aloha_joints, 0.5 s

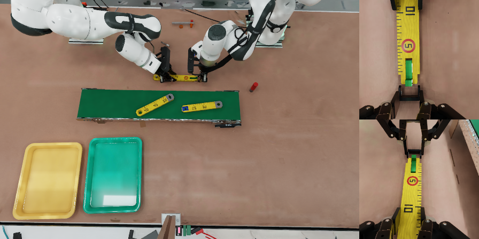R joints -1 55 60 -137 38 205 -95, 284 -8 16, 1 64 -77, 100 -1 0, 34. L joints -44 17 -8 -143 -1 163 41, 287 142 17, -1 -7 -100, -100 3 0, 34. Camera 865 19 1036, -32 1 -95, -1 100 1
[-0.768, 0.297, -0.132, -2.498, -0.013, 2.851, 0.712, 0.38, -0.018, 0.959, 1.054, -2.386, 0.658, 3.573, -1.663, 0.39]

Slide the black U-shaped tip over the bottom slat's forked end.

[-0.775, 0.309, -0.136, -2.477, -0.010, 2.842, 0.696, 0.00, -0.012, 0.981, 1.040, -2.373, 0.647, 3.578, -1.668, 0.00]
